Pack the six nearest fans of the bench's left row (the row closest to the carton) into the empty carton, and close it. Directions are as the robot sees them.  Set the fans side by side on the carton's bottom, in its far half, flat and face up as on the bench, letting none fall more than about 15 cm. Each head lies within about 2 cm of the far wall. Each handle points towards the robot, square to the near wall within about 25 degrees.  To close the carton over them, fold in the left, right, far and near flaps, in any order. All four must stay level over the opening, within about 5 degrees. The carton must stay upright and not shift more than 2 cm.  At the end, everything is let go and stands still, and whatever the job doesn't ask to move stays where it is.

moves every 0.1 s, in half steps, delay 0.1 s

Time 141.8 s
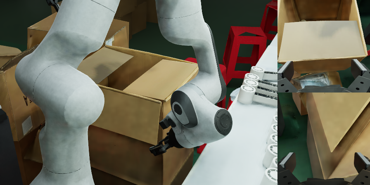C529 R515680489455566560569483571085e500529448 L424597608549581469446500416084e353503522

R498514501
R498510501498502501500
R500504500
Re506500492
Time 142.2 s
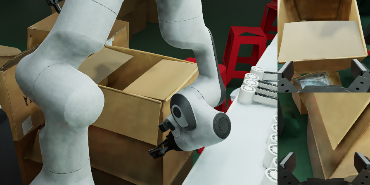C529 R515683489455566560569483570085e502531449 L424597608549581469446500416084e353503522

Re506498492
hold
hold
hold
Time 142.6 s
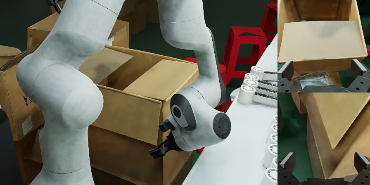C529 R515683489455566560569483570085e502530448 L424597608549581469446500416084e353503522

hold
hold
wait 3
R478510511
R457520523
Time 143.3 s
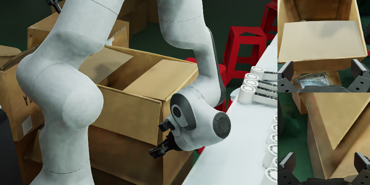C529 R514683489455566560569484570085e502531449 L424597608549581469446500416084e353503522

R446528529
R456528528
R475516520
R485510513
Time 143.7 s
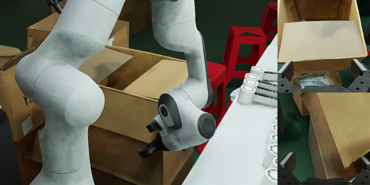C529 R505687494454566560569484571085e501532452 L424597608549581469446500416084e353503522

R490506501
R489506493502498499500
R485502484502492501500
R479498479503486503500
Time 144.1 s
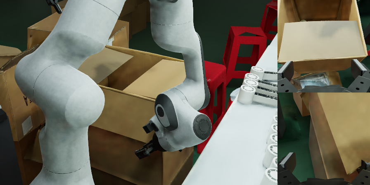C529 R502688494453566559568483572085e501533453 L424597608549581469446500416084e353503522

R478490467504480507500
R477484457505476509500
R472466442507472517500
R468454435509470522500
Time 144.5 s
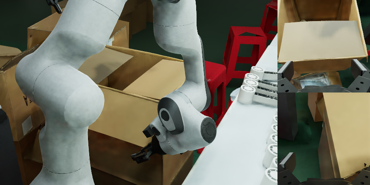C529 R497686487442561553557484580085e502532451 L424597608549581469446500416084e353503522

R464438429508470525500
R465430425504468522500
R467412431501472516500
R469400440499476511500
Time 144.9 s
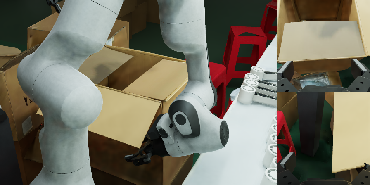C529 R490673472422548541540488591085e501528445 L424597608549581469446500416084e353503522

R477390457503482503500
R482386468508484498500
R494384495518490490479
R502386512524494484479
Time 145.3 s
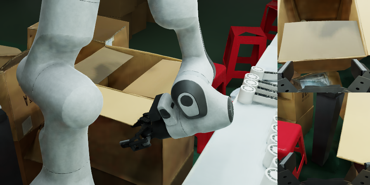C529 R486648464418547533527482595081e484513430 L424597608549581469446500416084e353503522

R514392540526502482461
R519402555523506480470
R528416571520510482480
R528426577513510481489
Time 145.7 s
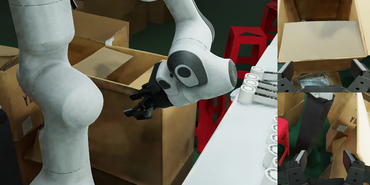C529 R492627474427552544526462589044e466505415 L424597608549581469446500416084e353503522

R530438585511512482477
R531444589513514479479
R527460582509514483461
R521472571506514486470
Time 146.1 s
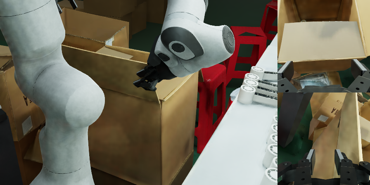C529 R499615491439558554528452583021e457503409 L424597608549581469446500416084e353503522

R518478568507512488479
R517482570506510486488
R514486573504508486500
R512488576504510486500
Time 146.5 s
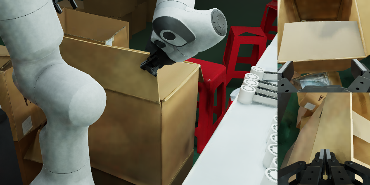C529 R502611505450562560529446579001e455503409 L424597608549581469446500416084e353503522

R508500575505510488500
R504510574505508488500
R502514575503506489499
R500518575503508489499
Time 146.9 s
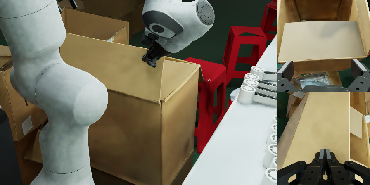C529 R503612517458564564528442576001e456503413 L424597608549581469446500416084e353503522

R495522573503506489499
R492528569501506489499
R489532568502504491499
R487532567504502493499
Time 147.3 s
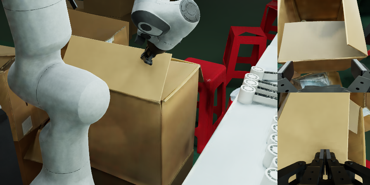C529 R502616531466567566527439575001e460504421 L424597608549581469446500416084e353503522

R484538563502502493499
R482540560502502493499
R478542559502502493499
R477544555503502495499
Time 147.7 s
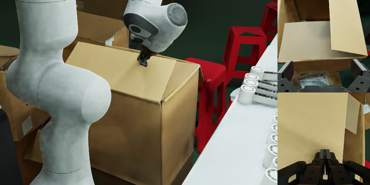C529 R497625545470567568524437574001e464507433 L424597608549581469446500416084e353503522

R480548550503500495499
R484544543
R487540533503500497499
R489530526
